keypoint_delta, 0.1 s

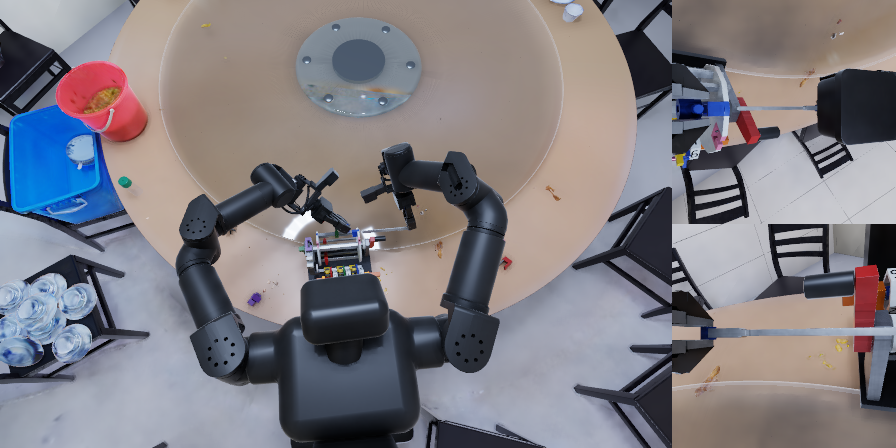R 230 1079 376, 31 68 -66, -6 71 70, 12. L 11 1071 364, 76 49 -42, 7 -70 -71, 18. Camera 1258, -2 94 33, 100 2 0

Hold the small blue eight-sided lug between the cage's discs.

R500500500500508508501492492 L500504496499513512501487487
